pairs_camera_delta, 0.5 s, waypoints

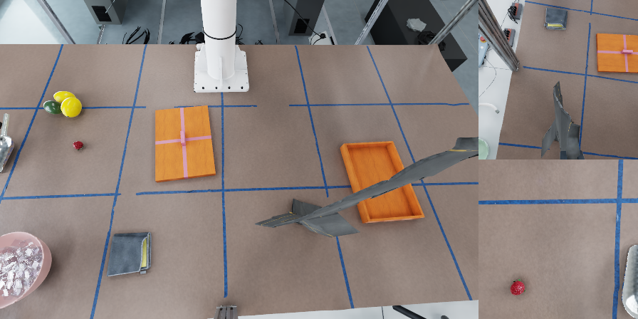R -763 -96 675, 7 37 93, -100 6 5, 88. L 238 -21 196, -27 36 89, -15 -93 33, 12. Camera 825, 4 -42 -91

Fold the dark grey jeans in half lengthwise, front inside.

R: position x=+0 y=+0 z=+0 | L: position x=+0 y=+0 z=+0 grip=-12
